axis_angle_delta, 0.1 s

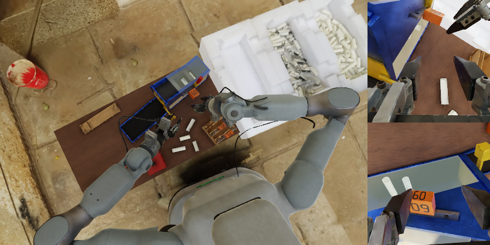R 434 -82 350, 37 30 -88, -26 94 22, 62. L 402 33 388, 41 -69 -60, -76 -62 19, 39. Camera 275 58 1493, 8 -4 -100, -38 -92 0

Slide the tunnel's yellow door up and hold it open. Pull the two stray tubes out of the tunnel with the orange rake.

right position: -0.8 3.8 -1.2; rotation: -0.97 0.10 0.24 3.6; gripper: 6.2
left position: -1.6 3.1 -0.8; rotation: -0.35 0.13 0.93 2.5; gripper: 4.0
